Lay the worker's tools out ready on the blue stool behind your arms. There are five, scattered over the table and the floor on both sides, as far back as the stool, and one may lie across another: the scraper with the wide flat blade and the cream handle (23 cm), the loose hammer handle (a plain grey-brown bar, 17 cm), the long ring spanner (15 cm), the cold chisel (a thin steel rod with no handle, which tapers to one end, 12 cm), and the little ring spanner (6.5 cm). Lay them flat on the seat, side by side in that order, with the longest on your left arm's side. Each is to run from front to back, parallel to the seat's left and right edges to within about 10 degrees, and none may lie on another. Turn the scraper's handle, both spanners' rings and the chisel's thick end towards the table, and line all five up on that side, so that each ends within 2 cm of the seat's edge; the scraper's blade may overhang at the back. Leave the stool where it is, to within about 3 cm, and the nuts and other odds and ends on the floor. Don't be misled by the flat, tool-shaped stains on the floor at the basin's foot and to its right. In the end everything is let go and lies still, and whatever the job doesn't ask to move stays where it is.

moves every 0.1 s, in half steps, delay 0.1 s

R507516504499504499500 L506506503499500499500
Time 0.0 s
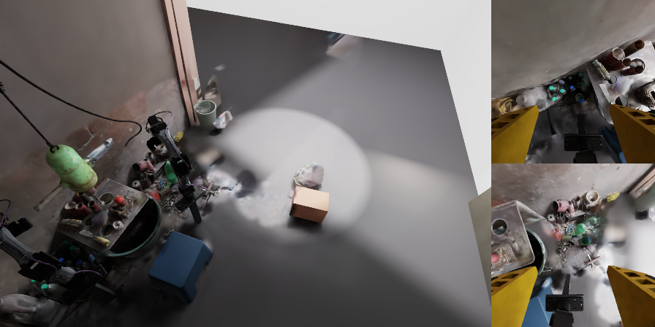C551 R356778515465588532566498575093 L220777365461586532566503575093

R514532508497508497500 L511510503497498497500
R522554512496514496500 L520518505496496496500
R530560518498518496500 L527522506496494493500
R534560522500522497500 L533524506496492493500
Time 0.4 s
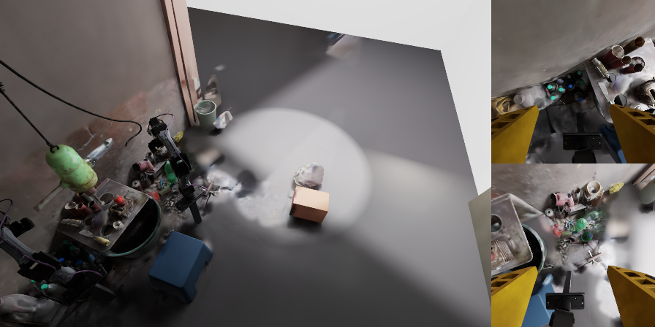C551 R358788515470592527568500573093 L222781366464588530567502574093

R537558525503524497500 L535522503496490496500
R537558527504526498493 L540520502496488496500
R536560529504526498493 L540520502496488496500
R536560529504526498493 L538520501496486496500
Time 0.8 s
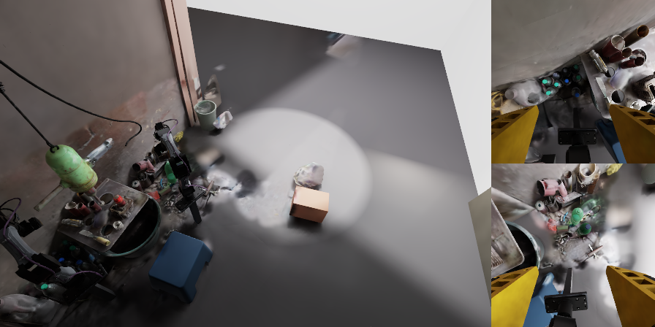C551 R364801518477594526576501565087 L228786369468591526566501575093

R535560530504524498500 L538524501494486494500
R536562529503524497494 L538524501494486494495
R537562530503524497500 L538524498494486494495
R536564532503526497494 L540524496494486494495
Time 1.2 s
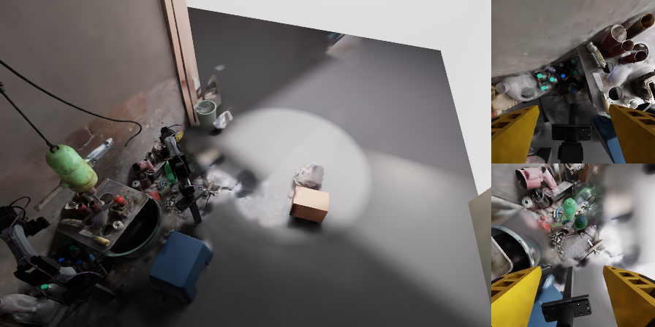C551 R369813520482595525583501556080 L234791371472594522564501577089

R536568532501526496500 L540524496494486494500
R535572530498526496494 L540524496494486494500
R536578532497524494500 L540526496494486494500
R537580530497524494494 L538526495494484494495
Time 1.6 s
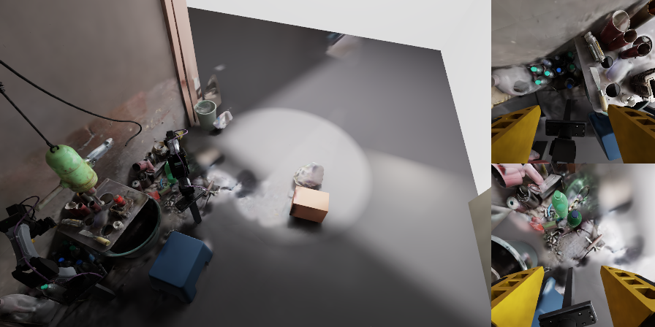C551 R375825523487596524589501546072 L240796373476595517561501579088

R539580529497524494500 L538526495494484494495
R537578527497526494494 L537524496494484494495
R539578529497526494500 L537524496494486494500
R539578529496526496500 L537526499494486494500
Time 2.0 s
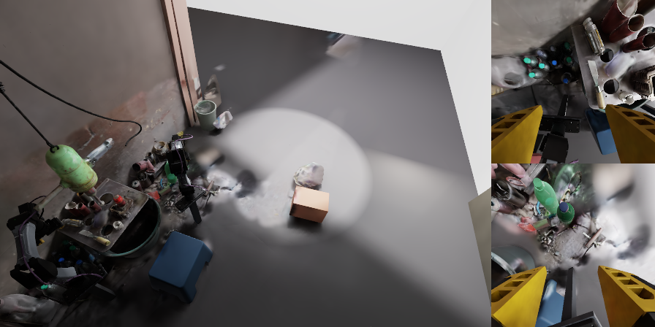C551 R380839526492598520594501535065 L246801374480597513558501582081

R540580527496526496500 L535528498493486493500
R539580526496524496500 L535528501494486494494
R539580523496524496500 L534528502494486494494
R539580523496524496500 L534532502493486493495
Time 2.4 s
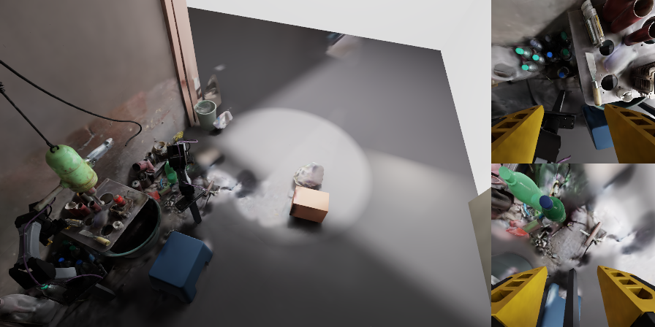C551 R385852529495599516597501524065 L252806375484598510555501584076

R540582522496524496500 L533532503493486493500
R541582520494524494500 L534534505493486493500
R541582517494524494500 L536536506493486490500
R541582517493526496500 L536538506493486490494
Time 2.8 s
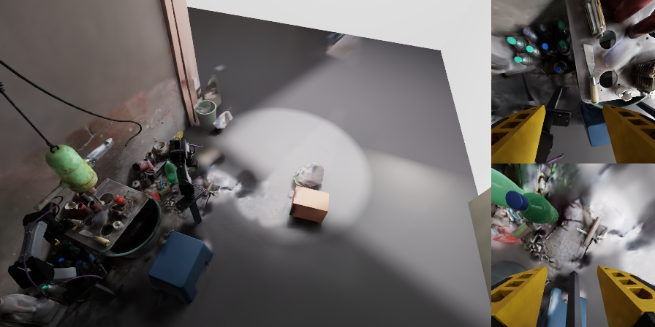C551 R390863532497599513599501515065 L257810376487599507552501585075

R540582516494526497500 L537538508494486489495
R541582517494524497500 L540538508493488487495
R540580522496524496500 L541538509493488487500
R537578527496524496500 L541538509493488487500
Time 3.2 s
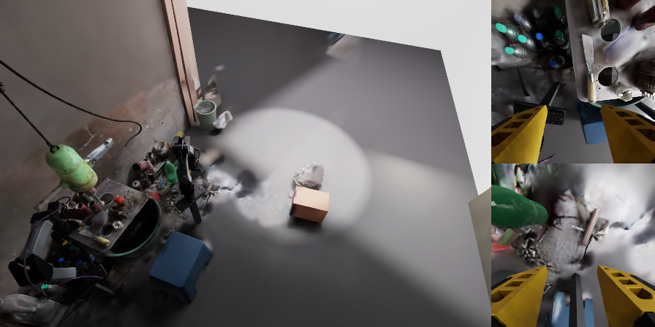C551 R396879532499600506600501502065 L263816378491600503548502588068

R539576532497524497500 L543538508494488486500
R540576530497524497500 L544538506494488486500
R542578526496524496500 L543538505494488486500
R540580519494524497500 L543540505491488486500
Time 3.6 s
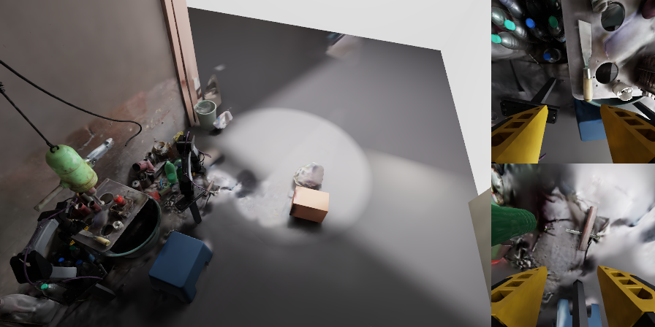C551 R401892536499600504600501491065 L268821380495600501545501589068

R537582516493522499500 L541540506493488487500
R538582512493522499500 L538542506493490487500
R536582512493522499500 L535544503494490489500
R526558505493516499500 L525532499494492492500
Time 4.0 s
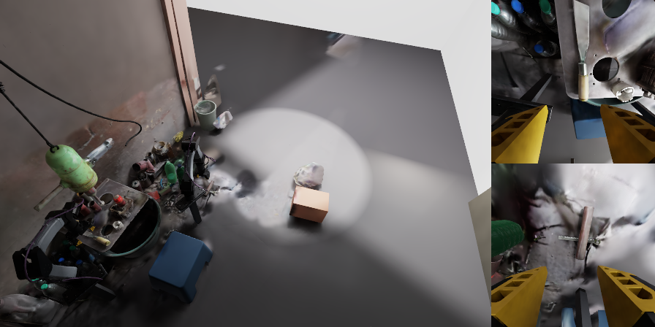C551 R406904539499600502598501482065 L273827382499600499542501591068

R521552501493514499500 L521530498494494492500
R517548497493512499500 L517528497496494493500
R517552497493512499500 L517530494494496494500
R515546490492510500500 L517526491494496494500
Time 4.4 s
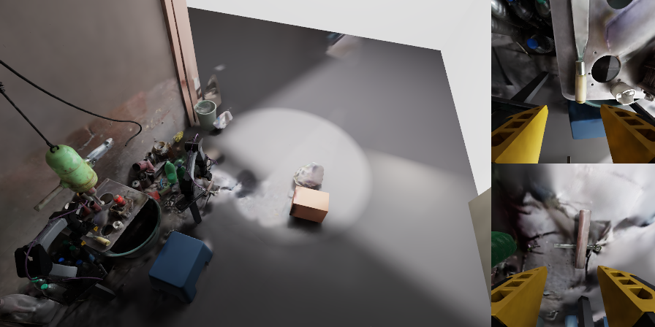C551 R408912541499600501597501476065 L275831383501600499539500592068

R512538487492508500500 L513520493494498494500
R511532488493506499500 L511518491494498494500
R508530488493506499500 L510518490493498496500
R507530487493506499500 L508518488493498496500
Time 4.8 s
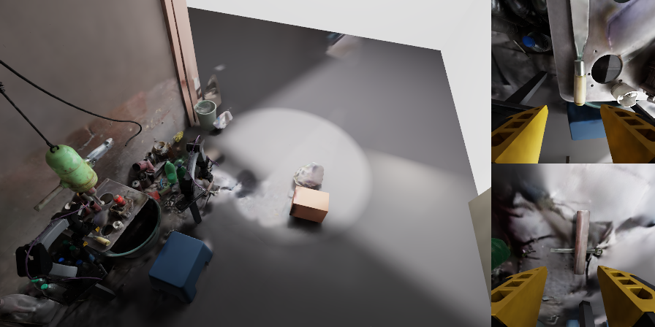C551 R409917542499600500596501474065 L275834383502600500539499592068

R508530486493506499500 L508516488493498496500
R507530484492506500500 L510516487493500496500
R507528484492506500500 L510516487493500496500
R507522484493504499500 L510514487493500496500
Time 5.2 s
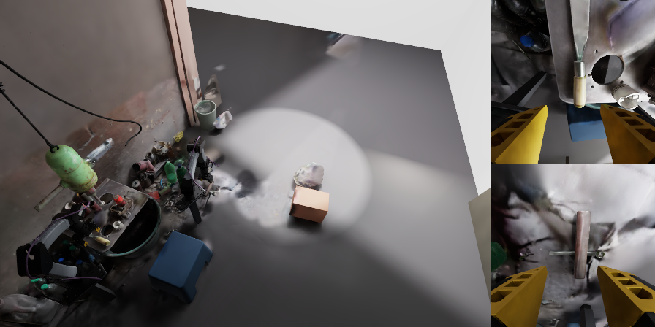C551 R410921542499600500596501473065 L276835383502600500539499592068

R507516484493504499500 L510510487491500497500
R505514483493504499500 L510508487491500497500
R507512481492504500500 L508506486491498497500
R507512481492504500500 L507506487493498496500
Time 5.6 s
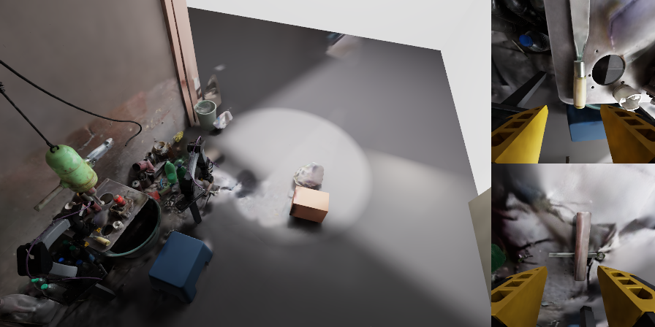C551 R410921542499600500596501473065 L276836384503600500539499592068

R505512480492504500500 L507504487493498496500
R505510480492504500500 L507504487494500497500
R501506482493502499500 L504502487
R500502486 L503500489
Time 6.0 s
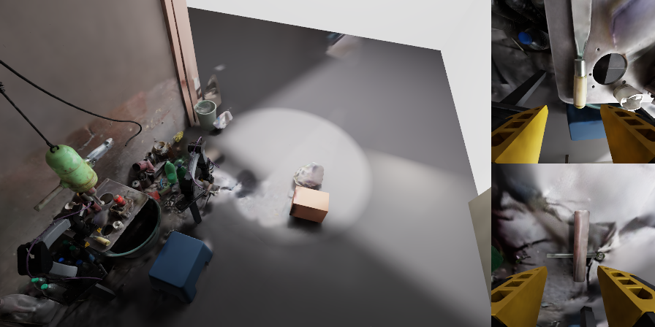C551 R410923541499600499596501471065 L276837383504600499538500592068

R501500490 L500498492
R500500492 L501498493
R500500494 L500498494
R498500496 L498498496
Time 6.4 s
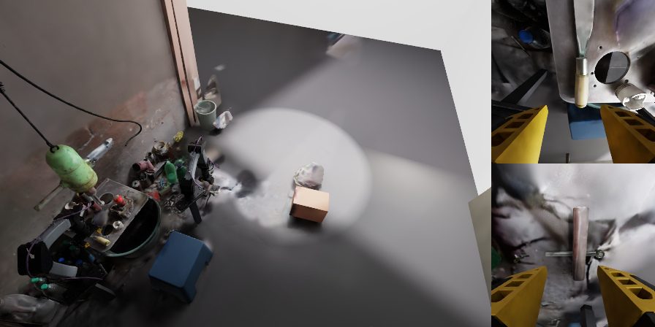C551 R411923540499600497596500471065 L277837382504600497538501592068

hold
hold
hold
hold
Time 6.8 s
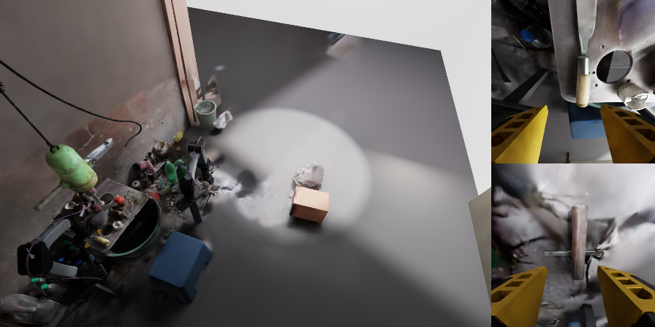C551 R411923540500600497596499470065 L277837382504600497538502592068

R506514497501498501500 L500512511
R513528495501496501500 L503526520
R515552495 L503552528
R521566501504494501500 L505572538
R517566511507492501500 L505578538507498501500
R513560518508492500500 L504572540511498503500
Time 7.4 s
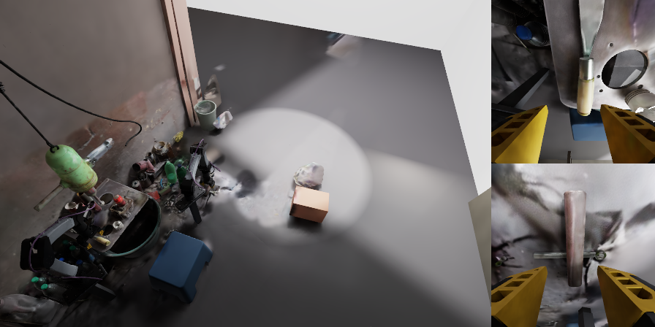C551 R413933536499600492596499471065 L277846382505599491539507592068

R508550524511492500500 L501560537513498501500
R506542525511494500500 L499554535514498503500
R506526522511496500500 L498536531513498501500
R506512520508496500500 L499520527513498501500
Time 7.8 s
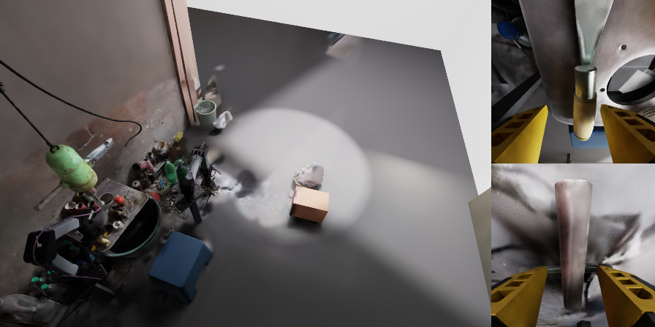C551 R413940536499600493596499472065 L278854383505600491539506592068

R506502520508496500500 L499510527513498501500
R506500522508496500500 L499508521510498501500
R505500518508496500500 L500506517507498501500
R505500515508496500500 L499506516507500501500
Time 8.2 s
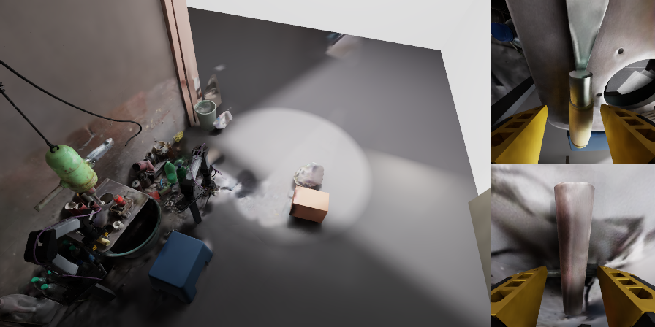C551 R413941537499600494596499472065 L278855385504600494538504592068

R505500513508498500460 L500506511506500500460
R503500508506498500460 L500504508503500500460
R502500504503500500460 L502504504501500501460
R499500499500500500470 L500502500500500500471
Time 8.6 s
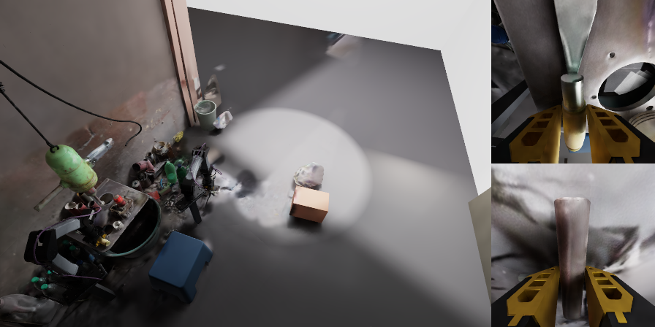C551 R414941539500600497596499473029 L278855387504600497538501593029

R499500499500500500471 L500502500500500500472
R499500499500500500471 L501502501500500500472
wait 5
R499472499 L500480497
R499444499 L500458494
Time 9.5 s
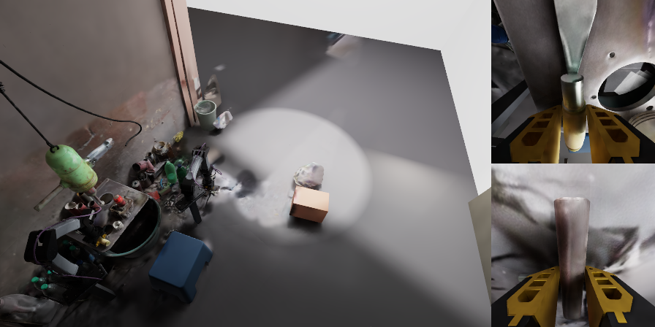C551 R414941539500600497596499473029 L278855387504600497538501593029

R499398501 L495422487
R502358521 L491386478
R495356534508496500490 L490380482
R484372526510492498490 L490396485
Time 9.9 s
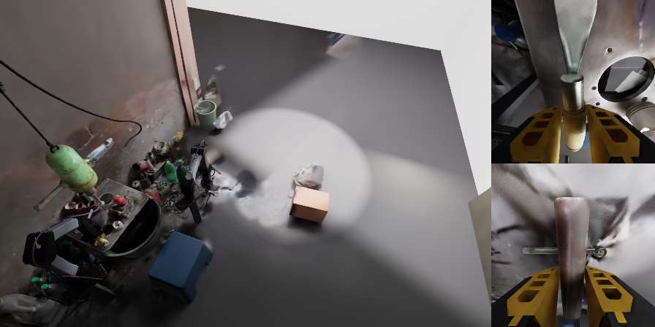C551 R413926534499600495596499473029 L278846386504600498538500593029

R472402495501490499490 L491424478
R455426463496488499490 L491446475
R448434456494486497490 L493454482
R448432462498484496490 L493458490
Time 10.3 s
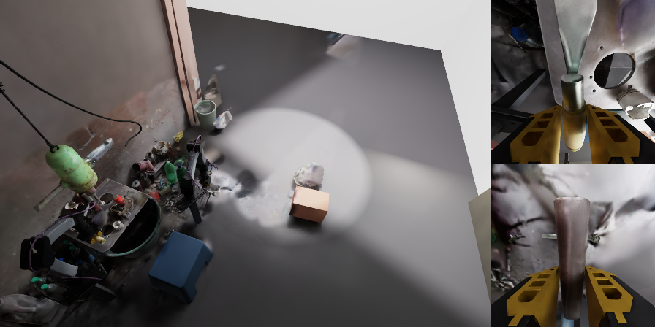C551 R407915527500600493598499480029 L278842384505600494537504593029

R451432476504486496490 L493458496
R453434480507488496490 L493458499507502501490
R453438480508488494490 L492458500507502501490
R470454496510494496490 L493464499506502500490
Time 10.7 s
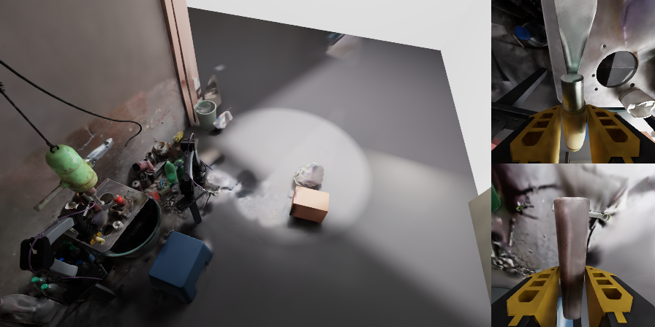C551 R399907518501600491599498490029 L277839384504600496537502593029

R472458498510496496490 L496480496
R475462501510498496490 L498496493
R473458496510496496490 L500502494
R476466505508496497490
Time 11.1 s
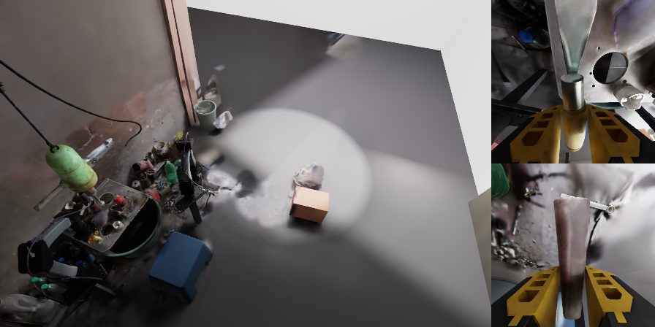C551 R395904514503600491600497494029 L277836383504600497538501592029

R480470506508498497490
R483472512508500497490
R482470507508498497490
R482470507507498498490
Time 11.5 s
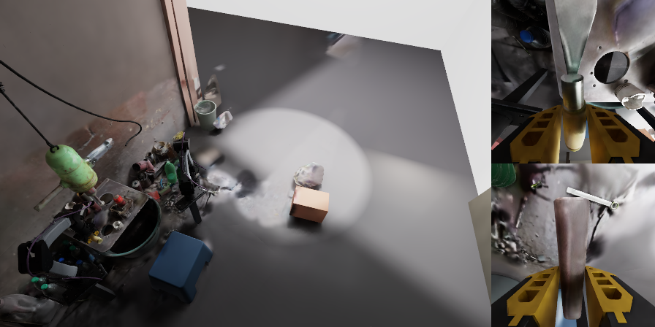C551 R392901511503600492600496498029 L277836383504600496538502592029

R486474506506500497490
R486474509507500498490
R486474506506500497490
R486474506506500497490
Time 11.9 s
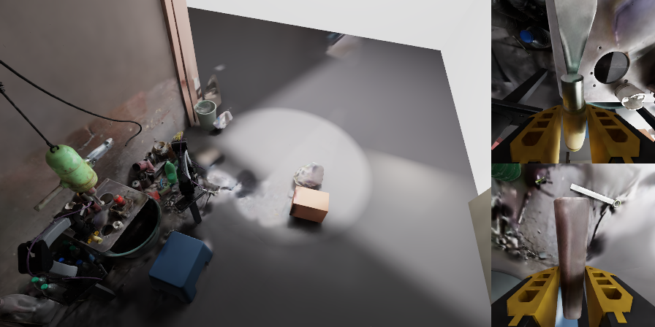C551 R390900509504600492600496499029 L277836383504600496538502592029

R490478510506502497490
R495480511506502497490
R497482511
R497482511
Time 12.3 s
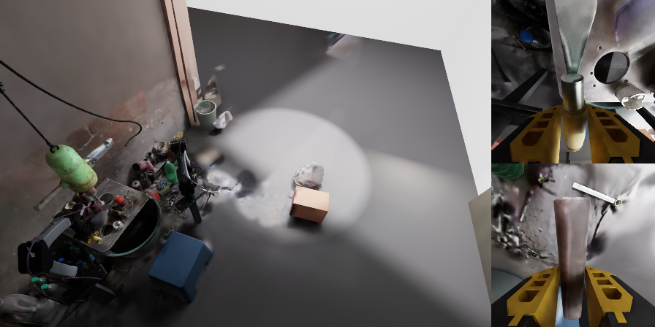C551 R389899508504600492600496500029 L277836383504600496538502592029

R496482516
R496482516
R496486513
R500492503
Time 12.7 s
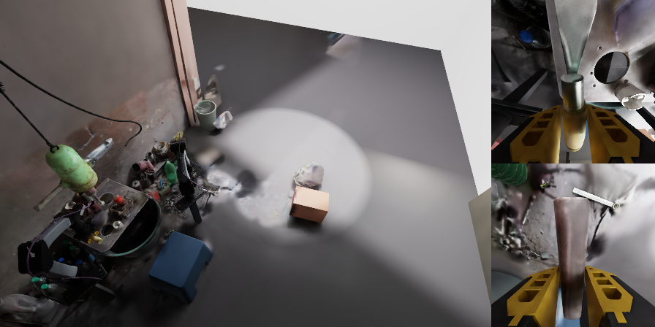C551 R389897511504600496600496500029 L277836383504600496538502592029

R503498494
R503498494
hold
hold
